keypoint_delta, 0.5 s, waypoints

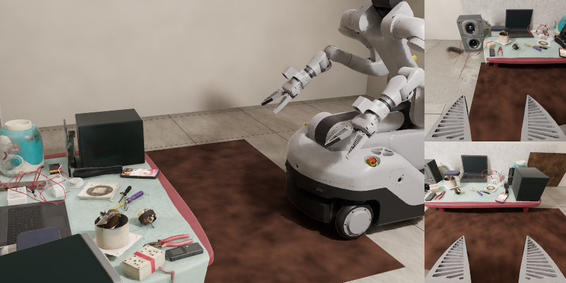R 271 618 2165, -75 62 -24, -32 -3 95, 119. L 468 632 1636, -71 64 -28, -36 1 93, 119. Base. Camera 913, 0 34 94, 100 0 0

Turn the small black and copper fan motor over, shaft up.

R500500500 L500500500 B523510480
